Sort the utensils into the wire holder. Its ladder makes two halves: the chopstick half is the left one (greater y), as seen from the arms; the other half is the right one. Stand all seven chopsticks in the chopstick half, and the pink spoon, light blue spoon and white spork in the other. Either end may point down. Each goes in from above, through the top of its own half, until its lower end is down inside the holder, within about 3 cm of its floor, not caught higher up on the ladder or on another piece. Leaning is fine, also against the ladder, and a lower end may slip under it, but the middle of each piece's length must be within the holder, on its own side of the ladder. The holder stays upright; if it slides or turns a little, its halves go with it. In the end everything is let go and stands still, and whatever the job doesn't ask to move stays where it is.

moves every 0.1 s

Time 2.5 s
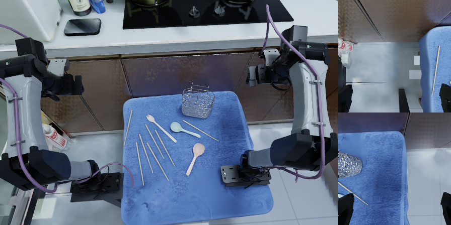C558 R582639372498591542600501503090 L402637362497589545600500506090

R494505495499495497494
R488509491499490495494
R478516482498481490489
R472518475499474487492
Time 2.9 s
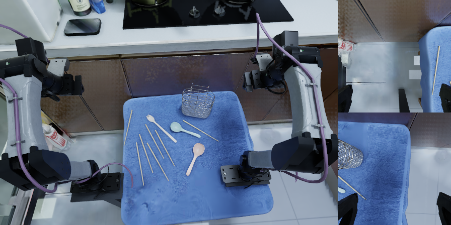C558 R577644369497592538599497515080 L402637362497589545600500506090

R466522469500466483489
R463526466500462480493
R462530466500459478490
R463531466500459478493
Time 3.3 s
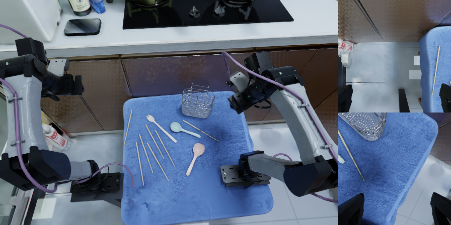C558 R562654356497594535581482556067 L402637362497589545600500506090

R465531467500459478490
R466531468501460479493
R466531468501460479489
R467532468502461480493
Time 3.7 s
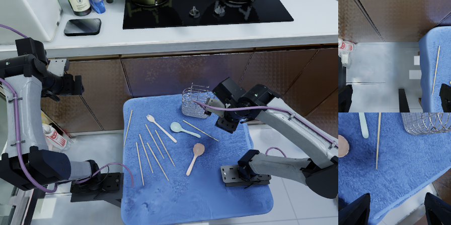C558 R548666343500595532539470587054 L402637362497589545600500506090

R466532468502461480490
R466533468502462480493
R466534467502462480489
R466534467502461481493
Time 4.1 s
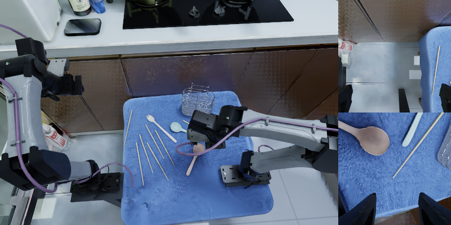C558 R535677330504594533489468594042 L402637362497589545600500506090

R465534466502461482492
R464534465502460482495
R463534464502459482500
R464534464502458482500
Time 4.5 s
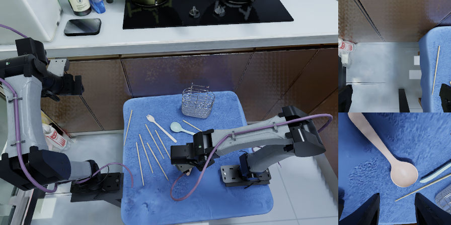C558 R523690317508593536444475579036 L402637362497589545600500506090

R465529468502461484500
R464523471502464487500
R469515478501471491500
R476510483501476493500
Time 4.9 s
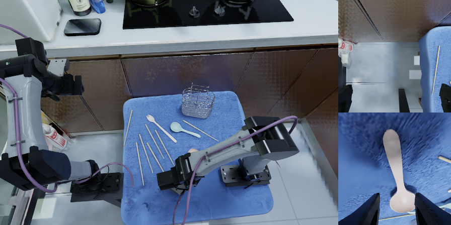C558 R513700307508592539418484554036 L402637362497589545600500506090

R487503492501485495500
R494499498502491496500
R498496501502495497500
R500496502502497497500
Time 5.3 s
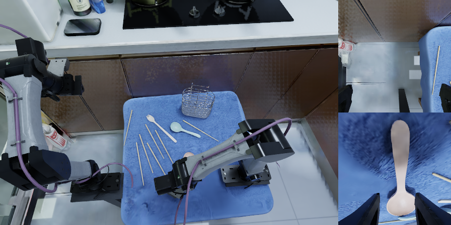C558 R511701305505592539413485547036 L402637362497589545600500506090

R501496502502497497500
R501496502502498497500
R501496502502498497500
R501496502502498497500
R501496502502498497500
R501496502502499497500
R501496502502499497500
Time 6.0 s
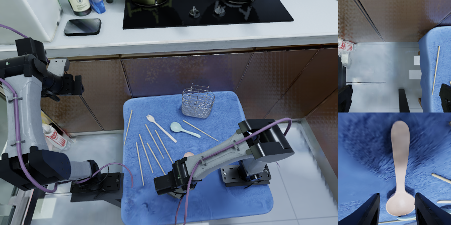C558 R511701305505592539413485546036 L402637362497589545600500506090

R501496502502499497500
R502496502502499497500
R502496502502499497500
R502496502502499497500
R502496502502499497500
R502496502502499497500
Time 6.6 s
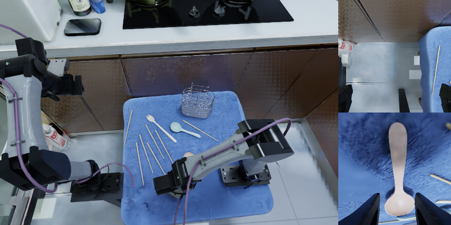C558 R510701305505592539413485546036 L402637362497589545600500506090

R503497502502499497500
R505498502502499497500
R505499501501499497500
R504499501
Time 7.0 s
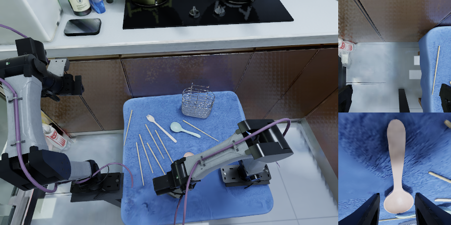C558 R510700306506591540412485546036 L402637362497589545600500506090

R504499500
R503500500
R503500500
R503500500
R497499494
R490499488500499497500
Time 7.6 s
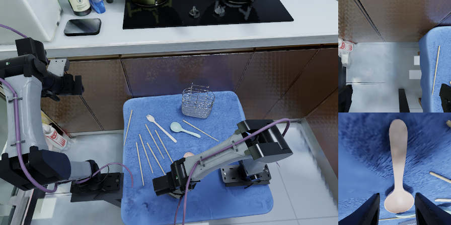C558 R510700305506591540412486545036 L402637362497589545600500506090

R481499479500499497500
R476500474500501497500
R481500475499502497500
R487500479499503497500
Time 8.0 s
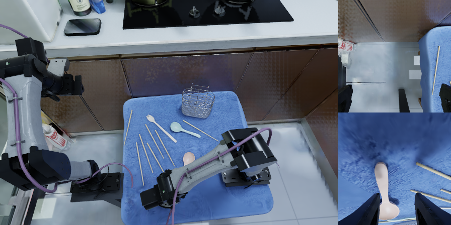C558 R500700297506591541410487542036 L402637362497589545600500506090

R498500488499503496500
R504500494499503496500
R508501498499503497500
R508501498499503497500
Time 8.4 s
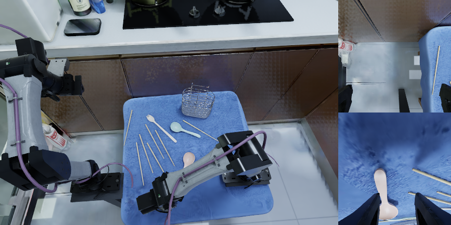C558 R499700295507591542410488542036 L402637362497589545600500506090

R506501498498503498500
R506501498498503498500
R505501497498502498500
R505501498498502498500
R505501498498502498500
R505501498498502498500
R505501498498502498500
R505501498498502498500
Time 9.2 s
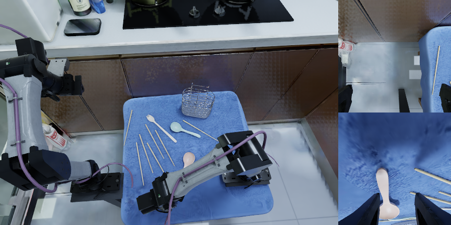C558 R500700295508591541410489543036 L402637362497589545600500506090

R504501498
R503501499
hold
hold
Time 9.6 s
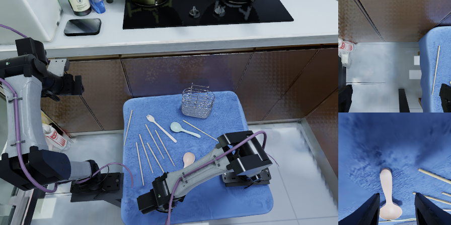C558 R500700295510591540411490544036 L402637362497589545600500506090

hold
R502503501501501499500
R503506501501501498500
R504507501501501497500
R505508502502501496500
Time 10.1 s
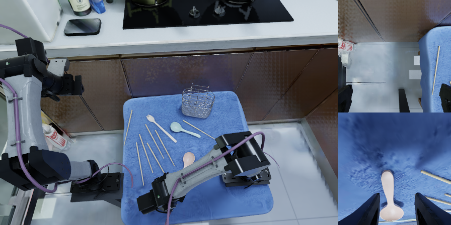C558 R501701295512591541411492544036 L402637362497589545600500506090

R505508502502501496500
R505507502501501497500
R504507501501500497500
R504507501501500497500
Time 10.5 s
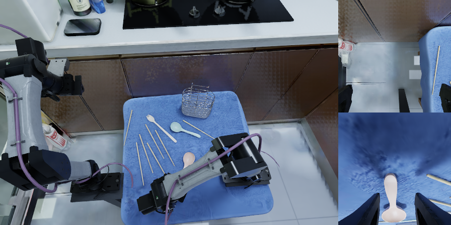C558 R502703295515590542411494545036 L402637362497589545600500506090

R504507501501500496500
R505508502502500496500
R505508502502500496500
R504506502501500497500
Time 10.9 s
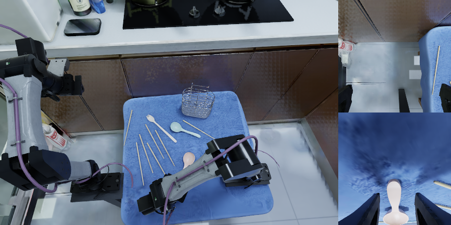C558 R503706295518589543411496545036 L402637362497589545600500506090

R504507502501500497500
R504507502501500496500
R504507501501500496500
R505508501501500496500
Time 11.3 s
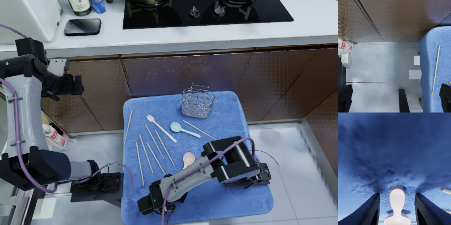C558 R504708296521588544411499545036 L402637362497589545600500506090

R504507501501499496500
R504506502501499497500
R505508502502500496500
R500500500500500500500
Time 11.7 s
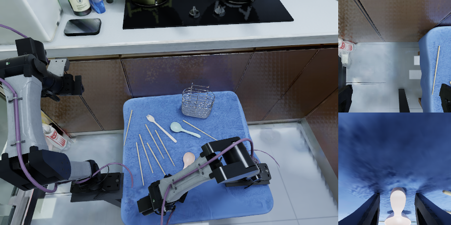C558 R504708296522587544411500545036 L402637362497589545600500506090

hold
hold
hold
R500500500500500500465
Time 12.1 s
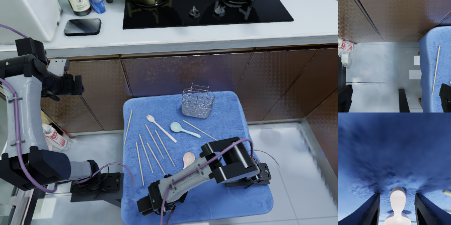C558 R504708296522587544411500545026 L402637362497589545600500506090

R500500500500500500465
R500500500500500500485
R500500500500500500487
R500500500500500500487
R500500500500500500487
R500490501
R500479501
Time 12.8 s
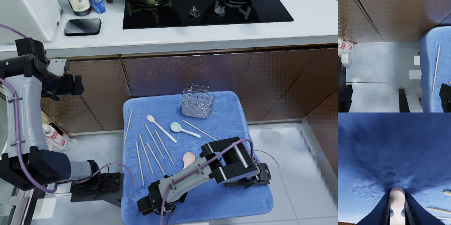C558 R504708296522587544411500545014 L402637362497589545600500506090

R504462511500506507490
R508448521500512515490
R514435537500520524490
R521431549501526528490
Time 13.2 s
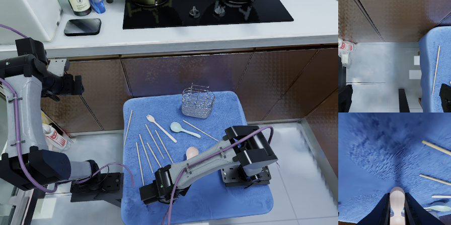C558 R505693302512591539419487557014 L402637362497589545600500506090

R523434555502530531490
R521437557503531533490
R521439557504532534490
R520440557504532535490
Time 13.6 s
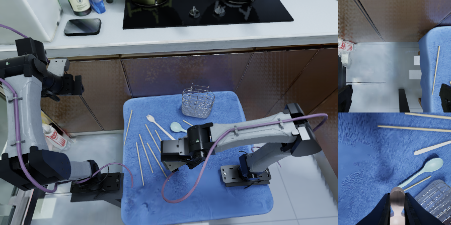C558 R512671319491593536452464580014 L402637362497589545600500506090

R521441557505532535490
R521441557505532535490
R520441556504531535490
R515437555504530537490
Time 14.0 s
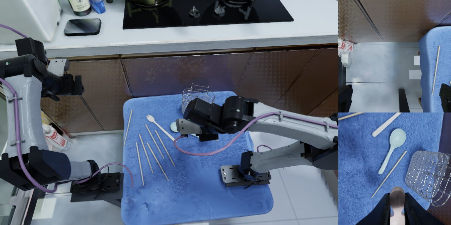C558 R523655338479587544496454589014 L402637362497589545600500506090

R510432554505529541490
R508429554507528543490
R507432554507527544490
R506433555508526545490
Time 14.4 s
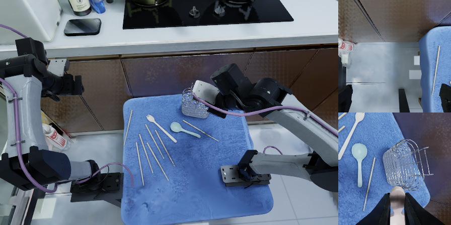C558 R531640355469577556543459580014 L402637362497589545600500506090

R505442557508525546490
R505447558510525547490
R503458554511522544490
R502469550511519541490
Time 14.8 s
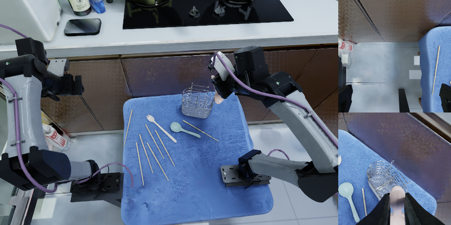C558 R537632371463563568577481561014 L402637362497589545600500506090

R500477540510514534490
R499476534511511529490
R495472524512506521490
R494473517512503514490
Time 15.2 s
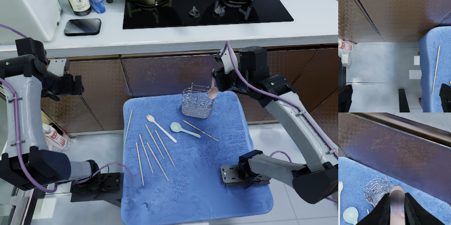C558 R538633378460556573586497550014 L402637362497589545600500506090

R494475511511501509490
R496479509510501507490
R496481508509500506490
R497483507508500505490
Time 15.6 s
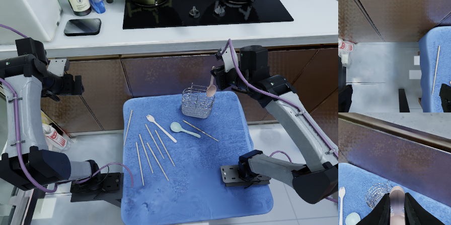C558 R537631379458552574587500549014 L402637362497589545600500506090

R497483507508500505490
R497483507508500504490
R497483507508500504490
R498483507509500504490
R498483507509500504490
R498483507509500504490
R498483507509500504490
R498483507509500504490
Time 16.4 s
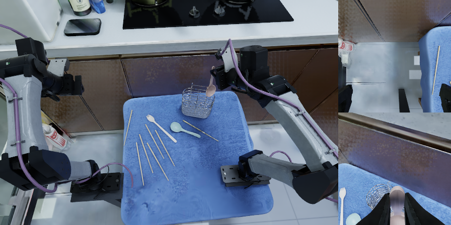C558 R537631379457552574587501549014 L402637362497589545600500506090

R498483506508500504490
R498483505507500503490
R499486503506500503490
R499488503505501502490
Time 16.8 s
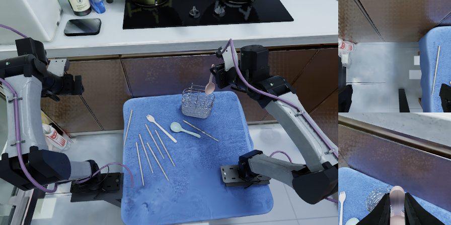C558 R537630380457549576587500550014 L402637362497589545600500506090

R499489502504501502490
R500490502504501502490
R500491502504501501490
R500491502504500501490
R500491502504500501490
R499491502504500501490
R500491502504500501490
R499499503505500502490
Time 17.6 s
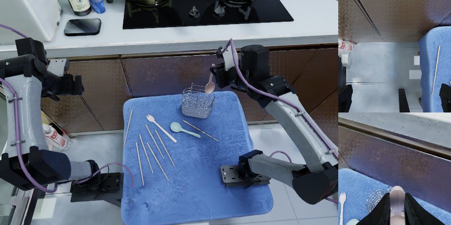C558 R537630381456548576587501549014 L402637362497589545600500506090

R498507504506500502490
R498519504506501502490
R497523505506501502490
R497527506507501502490
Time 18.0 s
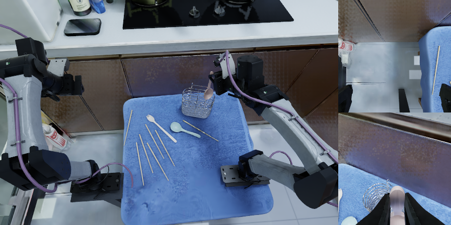C558 R537641380456549576587501549014 L402637362497589545600500506090

R498530508507501502490
R497532509508501502490
R497533510508501503490
R497530510509501503490
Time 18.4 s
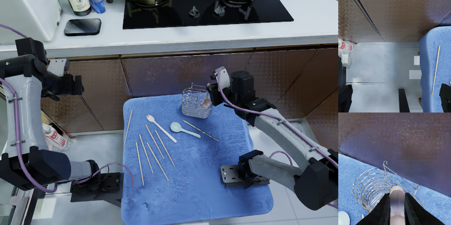C558 R537658380457550575587501549014 L402637362497589545600500506090

R496528511509501503490
R496519511508501503490
R496512511508501503490
R496497511509501503490
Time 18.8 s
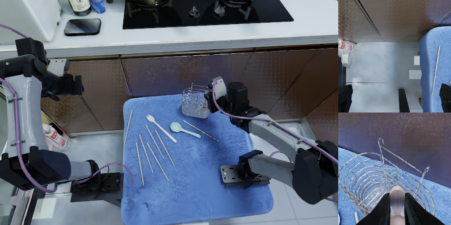C558 R537670381457549575587501549014 L402637362497589545600500506090

R497490510508501503490
R497487508507501502490
R498490506505501501490
R499493505504501501490
